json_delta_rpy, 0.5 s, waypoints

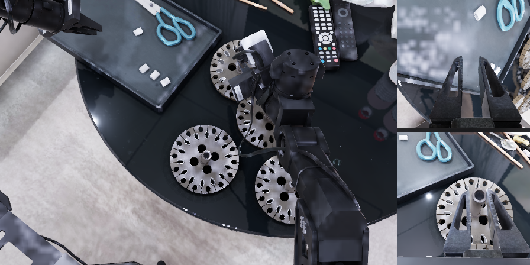R 523 135 121, 52 75 -41, 85 -49 17, 17. L 418 440 78, 53 -39 -75, 41 -66 63, 17. Camera 142 -25 777, 29 21 -93, 58 -82 0

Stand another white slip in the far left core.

{"right": {"position": {"x": 0.1, "y": -0.1, "z": 0.0}, "grip": 0.06}, "left": {"position": {"x": -16.1, "y": 80.5, "z": 3.3}, "rotation": {"roll": -8.5, "pitch": 14.1, "yaw": 30.0}, "grip": 0.18}}
